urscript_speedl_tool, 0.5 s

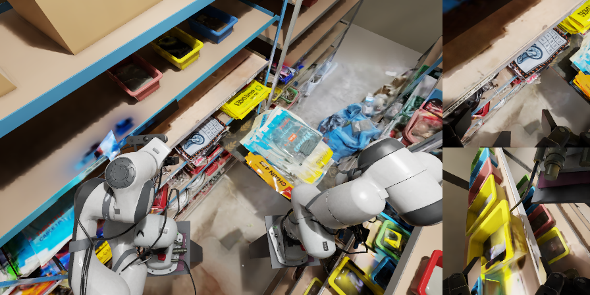R 566 1081 78, -21 54 -82, -32 75 58, 75. L -234 761 345, -1 87 49, 100 -3 6, 88. Camera 1198, -1 89 46, 100 1 0

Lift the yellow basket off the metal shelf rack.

speedl(in_tool([0.018, -0.009, 0.113, 0.12, -0.22, -0.16]), a=5) # right
rq_move(83) # right
speedl(in_tool([0.000, 0.000, 0.000, 0.00, 0.00, 0.00]), a=5) # left
rq_move(0) # left
